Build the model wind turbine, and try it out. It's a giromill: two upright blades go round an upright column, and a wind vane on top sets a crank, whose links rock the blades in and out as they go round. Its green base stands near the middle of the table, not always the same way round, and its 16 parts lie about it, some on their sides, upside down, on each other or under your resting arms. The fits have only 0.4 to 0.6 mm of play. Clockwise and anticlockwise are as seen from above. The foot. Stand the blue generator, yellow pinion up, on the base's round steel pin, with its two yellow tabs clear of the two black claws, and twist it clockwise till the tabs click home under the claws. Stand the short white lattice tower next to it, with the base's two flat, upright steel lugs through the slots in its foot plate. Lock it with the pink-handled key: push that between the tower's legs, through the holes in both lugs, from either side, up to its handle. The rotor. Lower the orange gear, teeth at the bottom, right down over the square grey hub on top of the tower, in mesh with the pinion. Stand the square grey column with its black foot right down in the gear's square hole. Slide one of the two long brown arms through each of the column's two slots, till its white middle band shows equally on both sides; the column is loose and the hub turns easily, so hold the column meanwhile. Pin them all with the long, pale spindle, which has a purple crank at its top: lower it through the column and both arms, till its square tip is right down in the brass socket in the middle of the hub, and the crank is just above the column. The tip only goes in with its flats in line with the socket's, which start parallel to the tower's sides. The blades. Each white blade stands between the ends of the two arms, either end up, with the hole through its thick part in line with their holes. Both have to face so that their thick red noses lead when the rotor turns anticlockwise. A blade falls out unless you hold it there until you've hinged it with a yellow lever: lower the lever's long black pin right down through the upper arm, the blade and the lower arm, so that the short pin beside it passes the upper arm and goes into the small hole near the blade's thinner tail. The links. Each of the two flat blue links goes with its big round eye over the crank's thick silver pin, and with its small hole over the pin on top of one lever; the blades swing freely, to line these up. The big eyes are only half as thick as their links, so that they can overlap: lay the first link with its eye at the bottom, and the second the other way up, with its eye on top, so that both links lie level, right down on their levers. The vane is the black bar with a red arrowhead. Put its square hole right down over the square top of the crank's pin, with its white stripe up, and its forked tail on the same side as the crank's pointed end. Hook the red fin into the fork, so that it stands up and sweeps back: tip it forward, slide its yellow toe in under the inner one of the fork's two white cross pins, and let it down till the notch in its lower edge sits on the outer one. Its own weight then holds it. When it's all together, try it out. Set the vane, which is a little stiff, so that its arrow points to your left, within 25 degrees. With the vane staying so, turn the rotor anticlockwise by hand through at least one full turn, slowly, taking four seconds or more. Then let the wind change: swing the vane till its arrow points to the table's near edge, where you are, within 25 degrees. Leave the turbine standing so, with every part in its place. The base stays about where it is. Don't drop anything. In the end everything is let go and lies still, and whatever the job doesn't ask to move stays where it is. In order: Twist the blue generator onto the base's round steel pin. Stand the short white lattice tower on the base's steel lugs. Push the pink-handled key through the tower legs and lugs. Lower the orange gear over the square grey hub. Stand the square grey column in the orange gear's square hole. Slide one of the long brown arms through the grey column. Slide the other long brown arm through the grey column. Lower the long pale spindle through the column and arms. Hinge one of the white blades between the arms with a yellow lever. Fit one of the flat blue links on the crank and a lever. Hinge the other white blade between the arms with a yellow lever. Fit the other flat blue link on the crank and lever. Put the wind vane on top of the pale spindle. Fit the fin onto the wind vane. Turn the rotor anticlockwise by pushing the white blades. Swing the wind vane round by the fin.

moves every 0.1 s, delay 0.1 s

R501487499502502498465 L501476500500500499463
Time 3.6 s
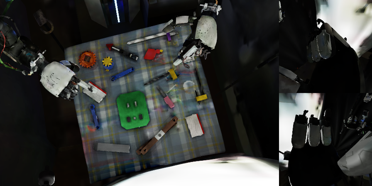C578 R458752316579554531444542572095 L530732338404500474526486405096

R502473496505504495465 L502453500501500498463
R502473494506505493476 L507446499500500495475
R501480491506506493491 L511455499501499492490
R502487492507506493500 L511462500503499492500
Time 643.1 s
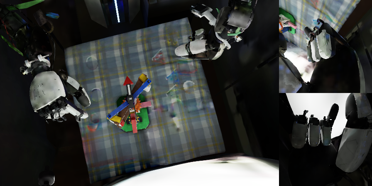C578 R465704286594529480500557582031 L538736333428539443538591516043

R477498503496503503516
R479497503497502502510
R481498504498502502507
R482498502498502502505
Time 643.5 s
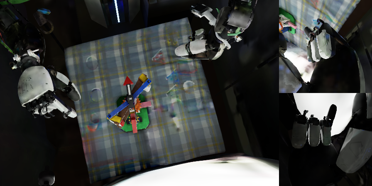C578 R459704288593530478499559580042 L538736333428539443538591516043

R485498502
R486499501
R488499502498501501500
R488498501498502501500
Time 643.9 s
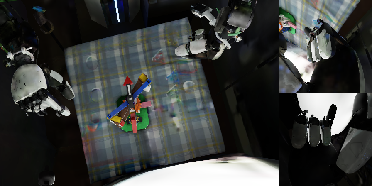C578 R455704289593531478499560580043 L538736333428539443538591516043

R488498501498502501500
R491498501
R493499500
R496499500
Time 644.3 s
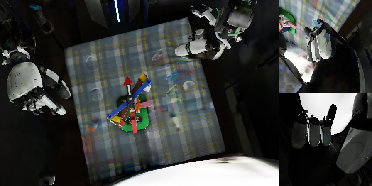C578 R452703289592531476500561579043 L538736333428539443538591516043

R497499500
R497499500
R497499499
R497499499
hold
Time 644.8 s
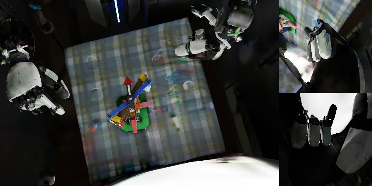C578 R452703289592531476500561579043 L538736333428539443538591516043

hold
hold
hold
hold
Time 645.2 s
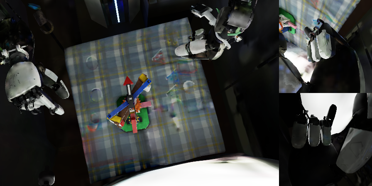C578 R452703289592531476500562579043 L538736333428539443538591516043

hold
hold
hold
hold
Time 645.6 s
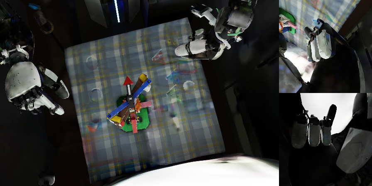C578 R452703289592531476500562579043 L538736333428539443538591516043

hold
hold
hold
hold
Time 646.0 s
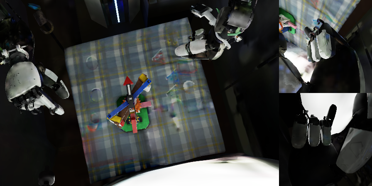C578 R452703289592531476500562579043 L538736333428539443538591516043

hold
hold
hold
hold
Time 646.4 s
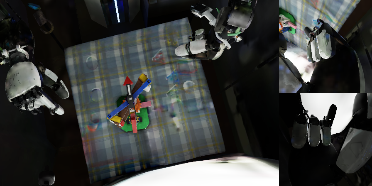C578 R452703289592531476500562579043 L538736333428539443538591516043

done
